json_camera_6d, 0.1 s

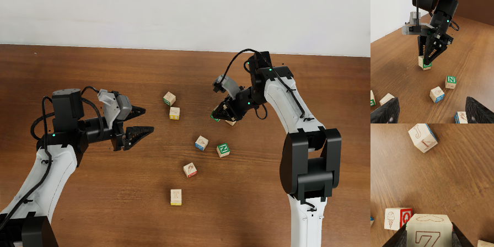R 100 -33 927, -66 30 69, 50 -51 70, 31. L -100 -7 762, 89 -18 42, 40 75 -52, 61. Camera 906, 1 -43 -90
{"right": {"position": [0.100, -0.033, 0.927], "rotation": [-0.566, -0.803, -0.184, 0.499, -0.512, 0.700], "gripper": 0.031}, "left": {"position": [-0.100, -0.007, 0.762], "rotation": [0.223, -0.632, -0.742, 0.402, 0.753, -0.520], "gripper": 0.061}}

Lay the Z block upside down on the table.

{"right": {"position": [0.090, -0.041, 0.883], "rotation": [-0.412, -0.890, -0.196, 0.477, -0.394, 0.785], "gripper": 0.018}, "left": {"position": [-0.085, 0.012, 0.759], "rotation": [0.175, -0.632, -0.755, 0.359, 0.755, -0.549], "gripper": 0.060}}
